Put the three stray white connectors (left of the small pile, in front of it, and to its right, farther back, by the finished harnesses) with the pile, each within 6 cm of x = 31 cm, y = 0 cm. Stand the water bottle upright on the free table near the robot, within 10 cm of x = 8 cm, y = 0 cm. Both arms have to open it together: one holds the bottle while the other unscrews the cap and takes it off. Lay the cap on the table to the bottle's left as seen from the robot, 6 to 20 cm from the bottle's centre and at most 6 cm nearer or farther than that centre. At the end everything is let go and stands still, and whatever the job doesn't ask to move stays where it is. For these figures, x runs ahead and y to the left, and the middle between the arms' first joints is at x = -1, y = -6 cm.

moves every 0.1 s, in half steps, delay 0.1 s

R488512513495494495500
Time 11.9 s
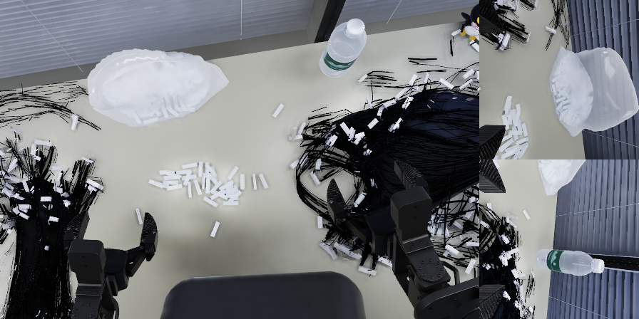C580 R555753290477559577596502528105e594681167 L449778275504558581600498496105e443691153

R476522527491488493500
R455532557485480488487e538584601
R439546573478472483487e534608649
R430546592478466481479
R425548598478466481484
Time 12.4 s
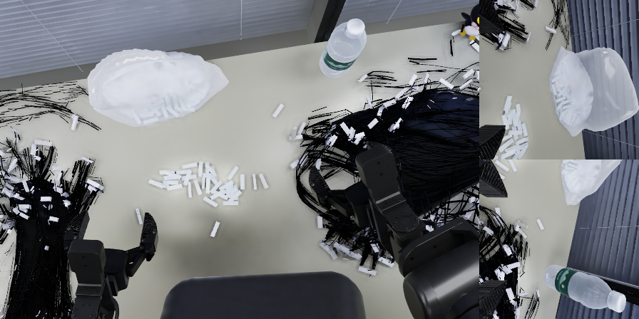C580 R546764298473574561590498543095e598696188 L449778275504558581600498496105e443691153

R427552598476466479481
R428556594476466479487
R435568587474466479482
R442580577474466479486
R460576566476470479484
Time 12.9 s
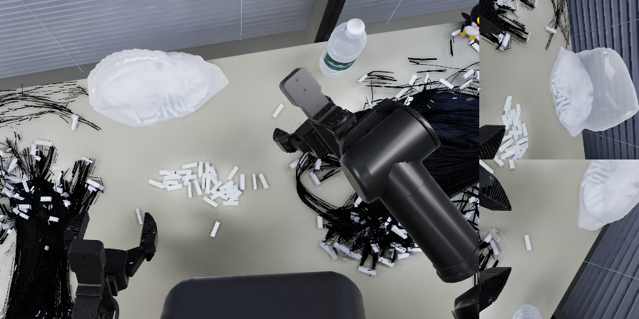C580 R528782318473591531572498569068e591708237 L449778275504558581600498496105e443691153

R469570553480474481490
R481548540488482486491
R489532527493488489495
R496514516499494496500
R499504506
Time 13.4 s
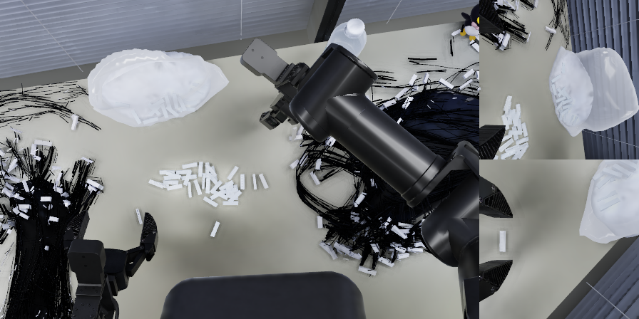C580 R522795327480597514559500581053e579702262 L449778275504558581600498496105e443691153

R504500502
hold
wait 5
R502506500500502498493
R504512499500502498493
R502512496500502500495
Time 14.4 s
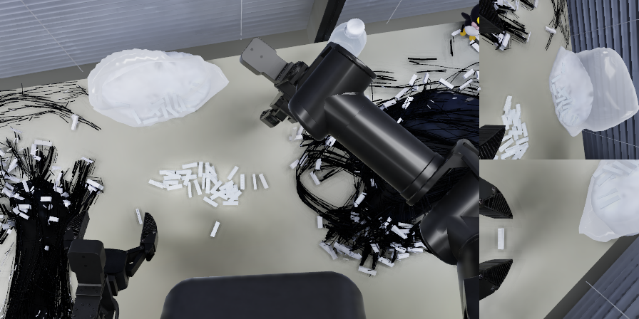C580 R522796327480597515559500581049e579702263 L449778275504558581600498496105e443691153

R502514496
R502514498
R500514498
R500512498
R500512498
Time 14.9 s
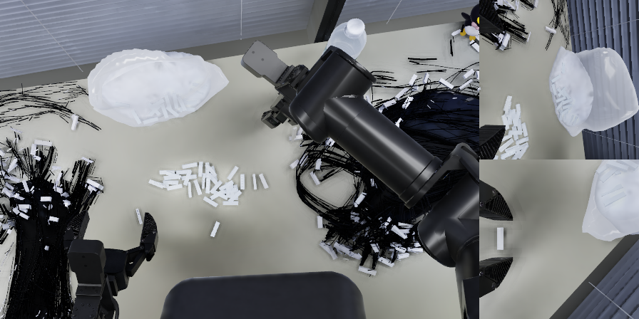C580 R523799327480597515560500580046e578702262 L449778275504558581600498496105e443691153

R500512498
R498512498
R498512498e497494510
R500512498e499494510
R506510503
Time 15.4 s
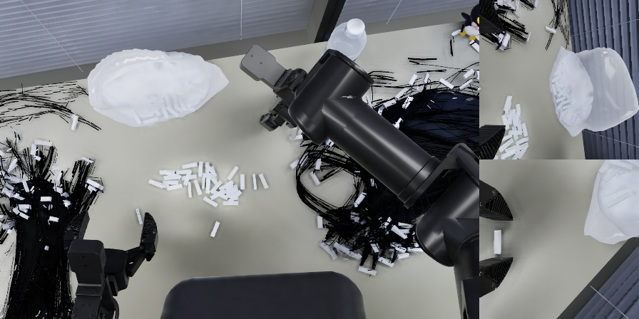C580 R522802327480597515560500580046e578702263 L449778275504558581600498496105e443691153

R500500500
R500500500500500500500
hold
hold
R502500498500500500479
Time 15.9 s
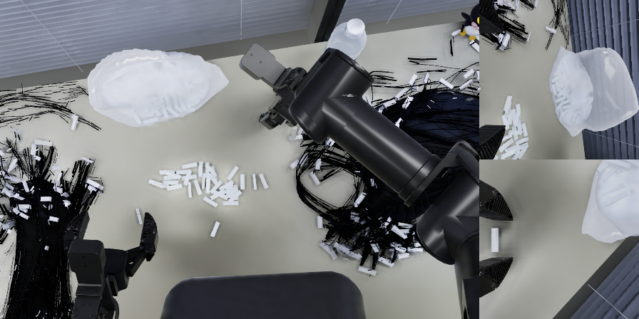C580 R522802327480597515559500581046e578702263 L449778275504558581600498496105e443691153

R502500498500500500479
R500500498500500500484
R500500498500500500494
hold
hold
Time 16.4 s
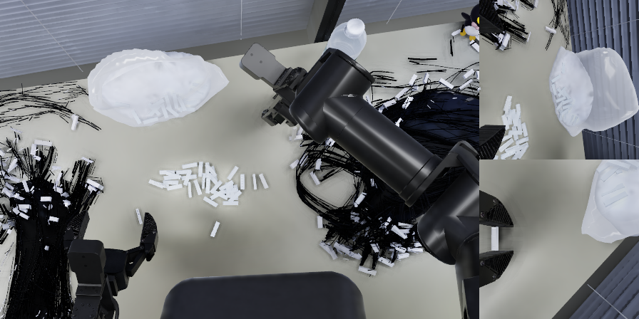C580 R522802327479597516559500581029e578702263 L449778275504558581600498496105e443691153

R489474489500500502500
R478448479501498504506
R436454450507494511500
R405476420508492513500
R387494391504492515500
R384494395506492515500
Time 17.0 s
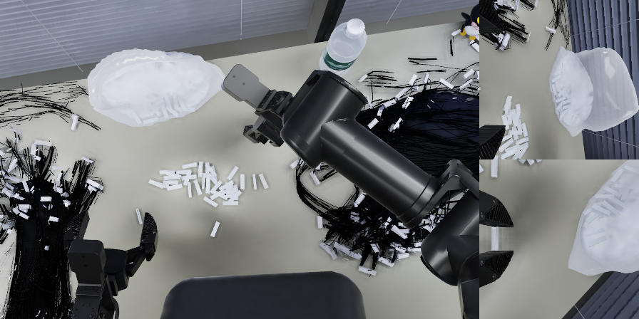C580 R509795315473595519556499583029e579706255 L449778275504558581600498496105e443691153

R399500407506492513500
R408504416505492511500
R436514444503496508500
R456522462501496508500e493504489
R488518486e501498504
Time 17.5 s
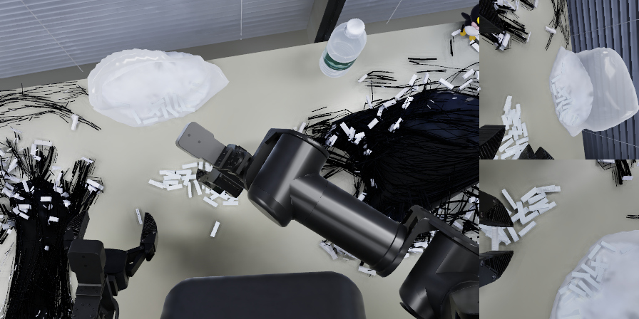C580 R487796296463591521552501585029e573712242 L449778275504558581600498496105e443691153

R498506498
R497496508
R497496506
R497496506
R498496504
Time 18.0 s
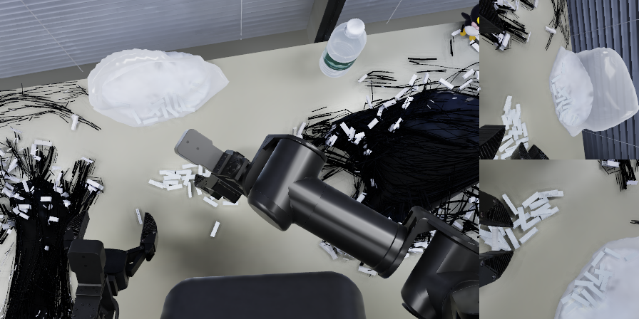C580 R487798294463591521551501586029e574712242 L449778275504558581600498496105e443691153

hold
hold
hold
R498498502502500500515
R500500502502500500515
R500500500500500500512
